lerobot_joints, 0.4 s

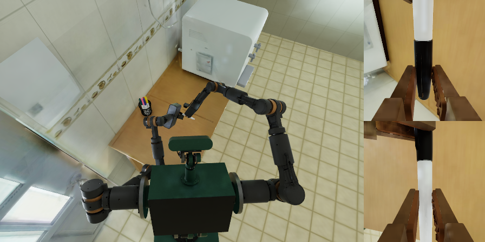R joints 46 95 120 52 -4 54 -42, 507 -26 180, -4 41 -91, 84 -48 -26, 10. L joints 13 126 84 90 16 -94 -65, 527 32 175, 62 -34 -71, -61 35 -71, 12. Camera -119 46 1204, 49 -3 -87, -5 -100 1
{"right_j1.pos": 46.4, "right_j2.pos": 95.3, "right_j3.pos": 120.1, "right_j4.pos": 52.1, "right_j5.pos": -3.7, "right_j6.pos": 54.4, "right_j7.pos": -41.9, "right_grip.pos": 14, "left_j1.pos": 13.2, "left_j2.pos": 125.8, "left_j3.pos": 83.9, "left_j4.pos": 89.5, "left_j5.pos": 16.2, "left_j6.pos": -94.4, "left_j7.pos": -64.9, "left_grip.pos": 17}

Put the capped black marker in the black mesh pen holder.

{"right_j1.pos": 46.3, "right_j2.pos": 94.9, "right_j3.pos": 120.4, "right_j4.pos": 52.5, "right_j5.pos": -3.5, "right_j6.pos": 53.8, "right_j7.pos": -42.2, "right_grip.pos": 36, "left_j1.pos": 13.2, "left_j2.pos": 126.1, "left_j3.pos": 84.1, "left_j4.pos": 89.5, "left_j5.pos": 15.6, "left_j6.pos": -94.4, "left_j7.pos": -65.0, "left_grip.pos": 0}
